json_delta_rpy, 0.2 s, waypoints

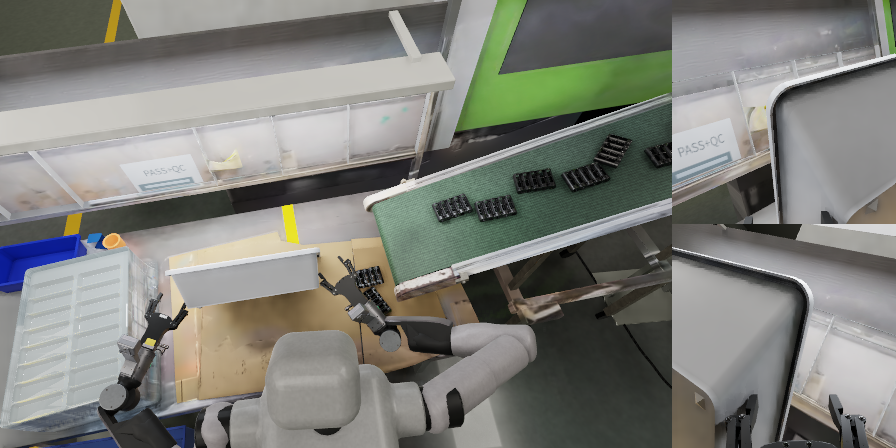R 402 -38 319, 76 57 29, 46 -80 38, 67. L 351 420 300, 93 -36 -1, -35 -91 -21, 67. Camera -98 -19 1334, 54 -4 -84, -9 -100 -1

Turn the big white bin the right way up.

{"right": {"position": {"x": -34.9, "y": 3.2, "z": -25.0}, "rotation": {"roll": -0.1, "pitch": 0.0, "yaw": 2.0}, "grip": 1.00}, "left": {"position": {"x": -25.5, "y": -15.7, "z": -18.0}, "rotation": {"roll": -0.3, "pitch": 1.1, "yaw": -3.1}, "grip": 1.00}}
